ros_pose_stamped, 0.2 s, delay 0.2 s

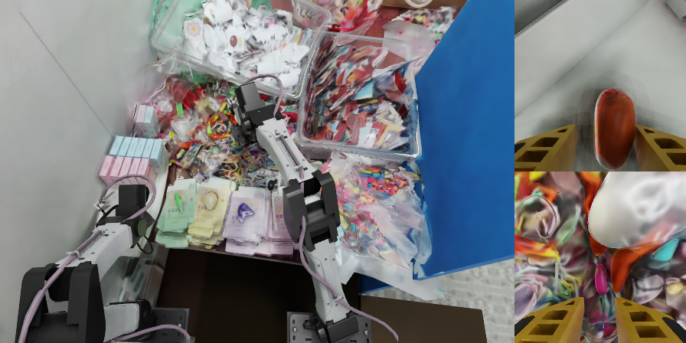R 521 1 84, 35 20 -91, 49 -87 0, 23. L 251 318 26, 25 41 -88, 77 -63 -8, 41. Camera 37 -32 914, 40 0 -91, 3 -100 2
right_pose: {position: {x: 0.5214, y: 0.0008, z: 0.0838}, orientation: {x: -0.947, y: -0.246, z: -0.200, w: 0.052}}
right_gripper: {position: 0.0227}
left_pose: {position: {x: 0.2513, y: 0.3178, z: 0.0261}, orientation: {x: -0.880, y: -0.407, z: -0.203, w: 0.138}}
left_gripper: {position: 0.0413}

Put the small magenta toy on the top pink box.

right_pose: {position: {x: 0.5176, y: -0.0072, z: 0.0603}, orientation: {x: -0.941, y: -0.271, z: -0.188, w: 0.069}}
right_gripper: {position: 0.0217}
left_pose: {position: {x: 0.2556, y: 0.3159, z: 0.0422}, orientation: {x: -0.877, y: -0.407, z: -0.217, w: 0.133}}
left_gripper: {position: 0.0417}
